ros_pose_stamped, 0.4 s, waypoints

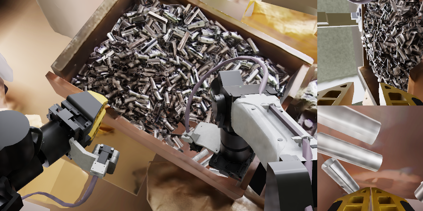R 294 -140 -13, -16 -20 -97, 96 -27 -10, 0. L 292 130 149, 84 -41 -34, -31 15 -94, 27. Camera 108 -28 702, 36 10 -93, 27 -96 0
right_pose: {position: {x: 0.2936, y: -0.1404, z: -0.0132}, orientation: {x: 0.789, y: 0.601, z: -0.124, w: 0.031}}
right_gripper: {position: 0.0000}
left_pose: {position: {x: 0.2921, y: 0.1303, z: 0.1495}, orientation: {x: -0.432, y: 0.696, z: -0.486, w: 0.304}}
left_gripper: {position: 0.0266}

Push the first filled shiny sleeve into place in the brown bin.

right_pose: {position: {x: 0.2930, y: -0.1437, z: -0.0102}, orientation: {x: 0.789, y: 0.601, z: -0.122, w: 0.042}}
left_pose: {position: {x: 0.2918, y: 0.1296, z: 0.1491}, orientation: {x: -0.430, y: 0.695, z: -0.487, w: 0.308}}
left_gripper: {position: 0.0267}
